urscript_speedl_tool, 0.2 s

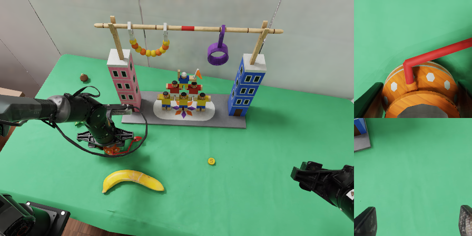R 300 469 144, 17 79 59, 95 2 -31, 67. L -210 694 304, 1 100 2, 100 -1 3, 57. Camera 724, 0 86 51, 100 0 0

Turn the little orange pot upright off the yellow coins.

speedl(in_tool([-0.001, 0.001, -0.002, 0.00, 0.00, 0.00]), a=5) # right
rq_move(82) # right
speedl(in_tool([-0.001, 0.001, -0.002, 0.00, 0.00, 0.00]), a=5) # left
rq_move(215) # left
